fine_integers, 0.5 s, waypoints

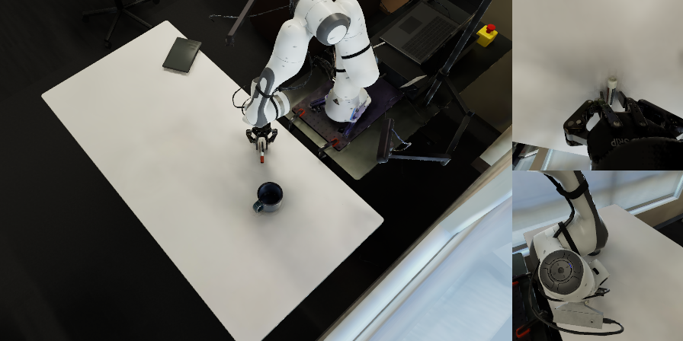R 386 -106 17, 21 25 -94, -76 65 0, 39. Camera 1013 548 1587, -30 -33 -89, -74 67 0
38608,-10627,1727,-11806,25714,2021,3947

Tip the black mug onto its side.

42929,-6916,8627,-9971,27463,1806,4652
